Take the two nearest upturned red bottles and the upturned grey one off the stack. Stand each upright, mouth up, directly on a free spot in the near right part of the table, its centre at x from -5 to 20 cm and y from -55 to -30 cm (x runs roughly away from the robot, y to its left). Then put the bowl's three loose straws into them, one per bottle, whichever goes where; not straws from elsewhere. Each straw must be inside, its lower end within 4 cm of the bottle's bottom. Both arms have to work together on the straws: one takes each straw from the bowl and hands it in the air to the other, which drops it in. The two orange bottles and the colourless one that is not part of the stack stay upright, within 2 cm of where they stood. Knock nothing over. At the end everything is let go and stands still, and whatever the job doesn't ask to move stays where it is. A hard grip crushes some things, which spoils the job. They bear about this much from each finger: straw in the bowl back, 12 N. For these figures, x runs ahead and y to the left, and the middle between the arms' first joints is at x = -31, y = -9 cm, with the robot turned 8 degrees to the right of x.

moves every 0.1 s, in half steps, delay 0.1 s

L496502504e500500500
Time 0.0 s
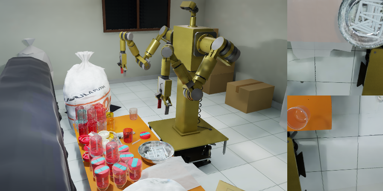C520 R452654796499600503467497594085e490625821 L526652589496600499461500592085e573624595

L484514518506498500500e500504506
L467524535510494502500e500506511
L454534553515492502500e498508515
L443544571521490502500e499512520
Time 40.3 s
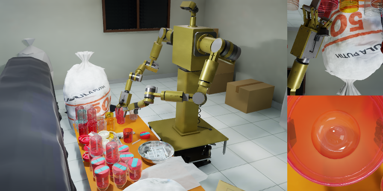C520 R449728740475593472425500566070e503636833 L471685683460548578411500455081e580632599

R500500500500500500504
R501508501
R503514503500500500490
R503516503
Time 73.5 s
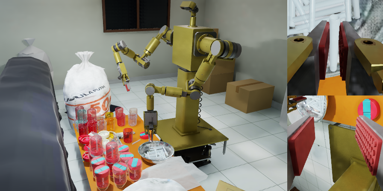C520 R470657711535578448477561576039e485618810 L511722630502600493401501490009e583641647

R501496499
hold
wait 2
L494504508503500503500e501502499
L480510529509498510500e511506498
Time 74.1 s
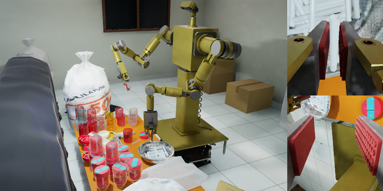C520 R470655711536577447478562575039e484617810 L510722631501600494400501490009e584641647

L459514556520494519500e521512494
L444514584529490528500e531516493
L433504608537488534500e544520492
L431486629545484537500e551522491
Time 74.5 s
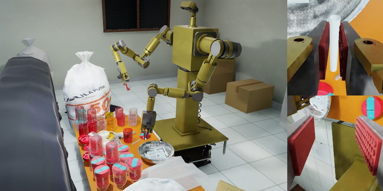C520 R470655711536577447478562575039e484617810 L500724645484598511402486483009e589643646

L430460643554480538500e557522491
L439434649559478535500e561520490
L449408642562476532500e564518490
L461386629565474530500e565516491
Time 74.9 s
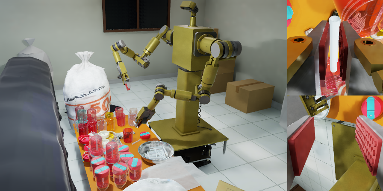C520 R470655711536577447478562575039e484617810 L484712676454578543414472459009e601648644

L476376607567474523500e563514491
L488372584564476517500e557510491
L495380559558480512500e550506492
L501400540549484506500e541504495
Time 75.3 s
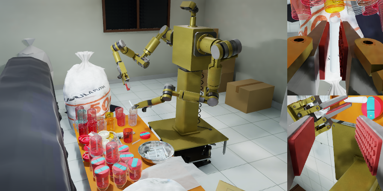C520 R470655711536577447478562575039e484617810 L478685697433542562428485432009e613650642

L502426523538486503500e531502496
L502458511521492502500e520502498
L504486504506498500500e507500499
hold
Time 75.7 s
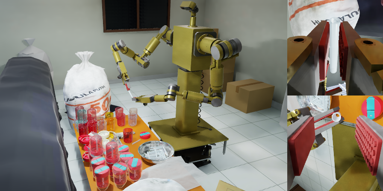C520 R470655711536577447478562575039e484617810 L479672701427526564434500425009e619651641

hold
hold
hold
L497492506
L495486510
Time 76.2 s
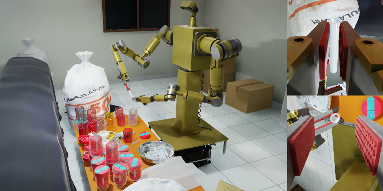C520 R470655711536577447478562575039e484617810 L479672701427526564434500425009e619651641

L495482513e492502483
L495482513e491502476
L495484513
L493484510
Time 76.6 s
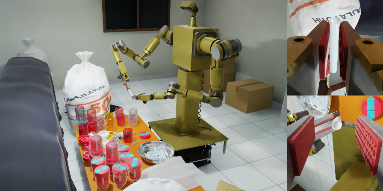C520 R470655711536577447478562575039e484617810 L478669704428527564434500425009e618651639

L495488507e493500490
L499496501e496502484
hold
hold
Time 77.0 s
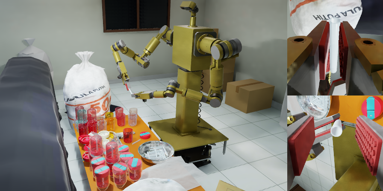C520 R470655711536577447478562575039e484617810 L477666705428526564434501425009e616651639

hold
R500500500500500500480 L497502494
R500500500500502500480 L495506488
R500500500500500500487 L495504491e495500474
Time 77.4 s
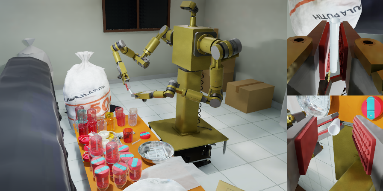C520 R470655711536577447478562575024e484617810 L477666704428526564434501425009e616651638

L497502497e497500481
R499500499500500500494
R500500500500500500491
R500500500500500500493
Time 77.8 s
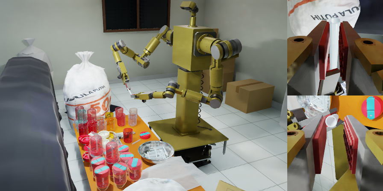C520 R470655711536577447478562575012e484617809 L476667703427526564434500425009e615651635

Le500500489
Le500500489
hold
L501500499501500501524
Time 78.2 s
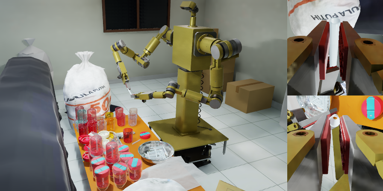C520 R470655711536577447478562575008e484617809 L476667703427526564434500425009e615651634

L501500499500500500525
R494492503 L509494495500500500518
R488484508 L513486488
R484480509 L515484486e512500475
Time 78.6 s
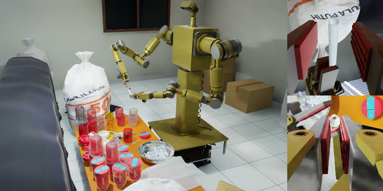C520 R470654711536577447478562575008e484616809 L477666702427525564434500425032e616651633

R483480511 L515486486e511500474
R483480508 L516486488
R483480508 L518484487
R491488505 L510490493
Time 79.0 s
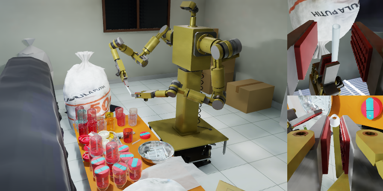C520 R467650713536577447478562575008e482613810 L480662700427525564434500425032e618651630

R497496503 L503498497
hold
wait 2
R500514506503500503500e503506503
R495548521509496513500e507516510
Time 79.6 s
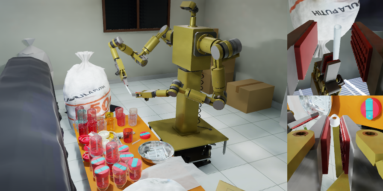C520 R466649714536577447478562575008e481613810 L481662699427525564434500425032e620651629

R494590544517490525500e515528519
R496620564524484532500e523540528
R501634575527478538500e530546535
R508632577527472541500e535550541
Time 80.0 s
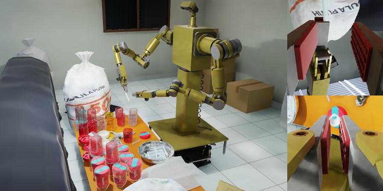C520 R464669724523590462460544580008e485618814 L481662699427525564434500425032e620651629

R520620574524468541500e539550543
R530602565521464538500e542548543
R539580551516464532500e542542537
R541558536512468525500e537534534
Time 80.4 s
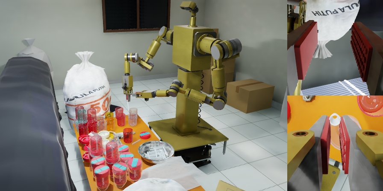C520 R467693738501598480432515572008e493628822 L481662699427525564434500425032e620651629

R539540524508474517500e529524525
R525522512502484509500e519516518
R511510506500494503500e508506509
hold
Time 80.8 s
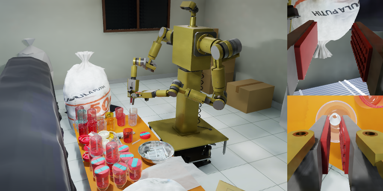C520 R473700743493598484420504560008e498633827 L481662699427525564434500425032e620651629

hold
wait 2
R503510497 L500500500466512528500
R504520496 L500500500434524558500
R503526497 L500502500425528566500
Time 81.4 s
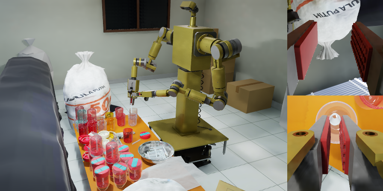C520 R473701742492598484420504560008e499633828 L481661699427525564432477431032e619651625

R500526500e523518492 L503504500424528565500
R501526501e526520493 L503502500424526565500
R504526499 L500502500424526568500
R503526500 L501502501424528565500
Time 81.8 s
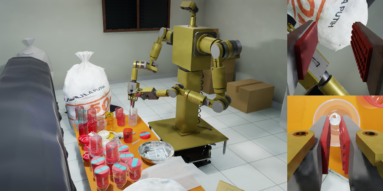C520 R474707742492598484420504560008e502636827 L481661699427525564450417476032e614648609

R500526500 L501502499424528565500
R500526500 L500500500424528568500
R501526501 L500504500424526568500
R501526501 L500502500425526566500
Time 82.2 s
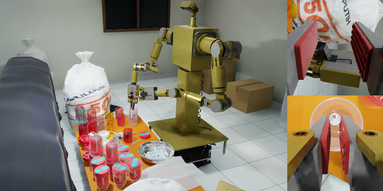C520 R474712742492598484420504560008e504637827 L481662699427525564499407536032e609643600

R501524501 L500502500425526563500
R500514500 L500500500457516536500
R500514500 L500500500460514534500
R500518500 L501502499446520547500e493494490
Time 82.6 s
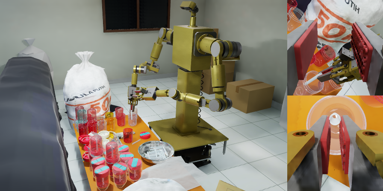C520 R474716742493598484420504560008e505638828 L481662699427525564539438569032e605641595

R501516501 L500500500454516539500
R501508501500500500532 L499500499449518545500
R500504500500500500532 L500500500429526562500
R500502500500500500523 L500500500424528568500
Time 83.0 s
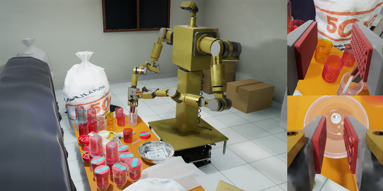C520 R474719742493598484420504560025e506638828 L481662699427526564563489577032e603639593

R500500500500500500505 L500500500425526566500
R500492500 L499500499457514536500
R500488500 L499502499491504508500
R499486499
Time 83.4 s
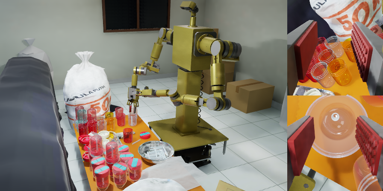C520 R474718742493598484420504560039e506638828 L481662699428525564568542560032e600636589

R500488500
R500488500
R500490500
R499490499
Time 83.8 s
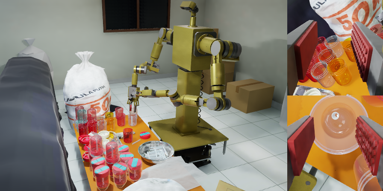C520 R474716742493598484420504560039e505638828 L481662699428526564568542560032e600636589

R500490500
R500492500
R499494499
R500496500 Le508508509
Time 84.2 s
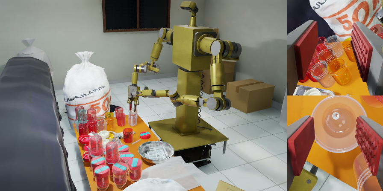C520 R474714742493598484420504560039e505638827 L481662699428526564568542560032e600636590

R500494500 Le508508509
R500494500
R499496501
R500496500
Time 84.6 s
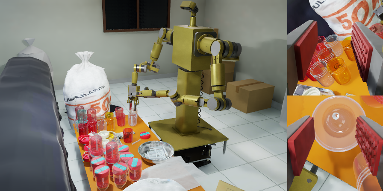C520 R474713742493598484420504560039e505637827 L481663699428526564568542560032e601637590

R500496500
R500494500
R500494500
R500494500
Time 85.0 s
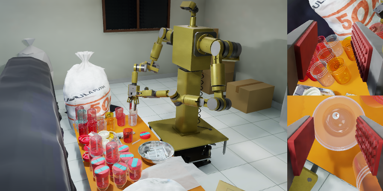C520 R474712742493598484420504560039e504637827 L481663699428526564568542560032e601637590

R500496500
R499496499
R500494500 Le508506509
R500496500 Le508508509
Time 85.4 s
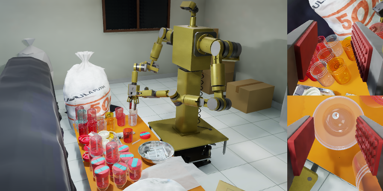C520 R474711742493598484420504560039e504637827 L481663699428526564568542560032e602637590

hold
hold
hold
hold
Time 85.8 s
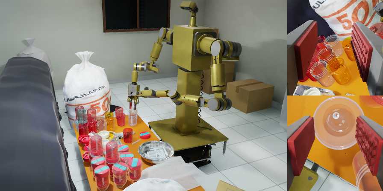C520 R474711742493598484420504560039e504637827 L481663699428526564568542560032e602638591

hold
hold
hold
L493502493497498500500e497500500
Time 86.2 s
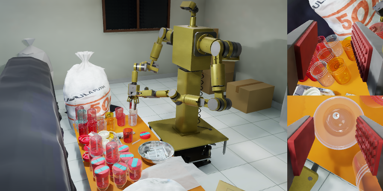C520 R474711742493598484420504560039e504637827 L481663699428526564568542560032e602638591

L474508469493492501500e496500501
L449518438487484501500e493500504
L426528408479478501500e487500507
L416538382473474497500e486500508
